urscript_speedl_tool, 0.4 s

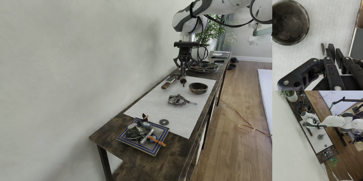R 273 310 833, -11 96 -27, -92 1 40, 14. Camera 408, -3 45 89, 100 7 0

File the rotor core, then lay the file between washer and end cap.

speedl(in_tool([0.145, -0.016, 0.023, 0.13, -0.17, -0.47]), a=5)
rq_move(254)
